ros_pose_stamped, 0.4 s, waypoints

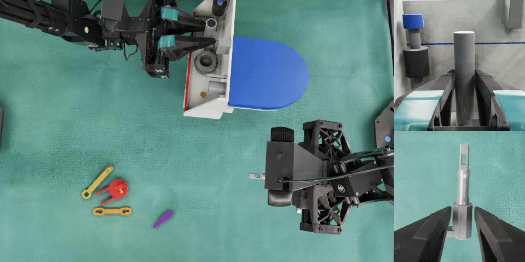R -92 -150 186, 4 30 -95, 100 -7 2, 18. L 157 -22 161, -7 -96 26, -100 7 -1, 18. Camera -143 22 801, 20 -4 -98, 2 -100 4
right_pose: {position: {x: -0.0923, y: -0.1498, z: 0.1863}, orientation: {x: -0.720, y: -0.677, z: -0.116, w: 0.097}}
right_gripper: {position: 0.0177}
left_pose: {position: {x: 0.1570, y: -0.0220, z: 0.1609}, orientation: {x: 0.414, y: -0.448, z: 0.541, w: 0.579}}
left_gripper: {position: 0.0175}

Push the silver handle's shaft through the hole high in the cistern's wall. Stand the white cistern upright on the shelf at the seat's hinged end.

right_pose: {position: {x: -0.0930, y: -0.1499, z: 0.1863}, orientation: {x: -0.720, y: -0.678, z: -0.113, w: 0.096}}
right_gripper: {position: 0.0000}
left_pose: {position: {x: 0.1559, y: -0.0196, z: 0.1567}, orientation: {x: 0.415, y: -0.449, z: 0.540, w: 0.578}}
left_gripper: {position: 0.0000}
